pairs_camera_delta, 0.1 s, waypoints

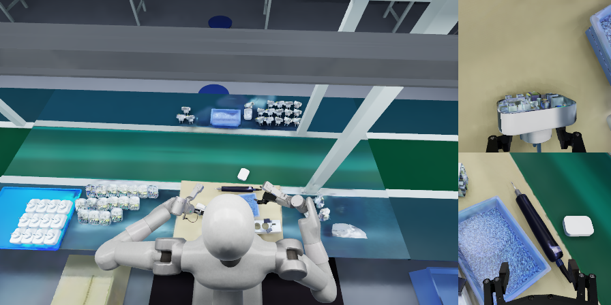R 168 229 1283, -66 -6 75, 45 -83 33, 71. L -167 352 1373, 32 34 89, 89 21 -40, 53. Camera 1383, 1 -54 -84

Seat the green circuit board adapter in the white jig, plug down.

R: position x=+0 y=-1 z=+0 rotation rx=+0.4 ry=-0.1 rz=+0.3 | L: position x=+2 y=+0 z=+3 rotation rx=+0.5 ry=+0.6 rz=-0.5 grip=+1
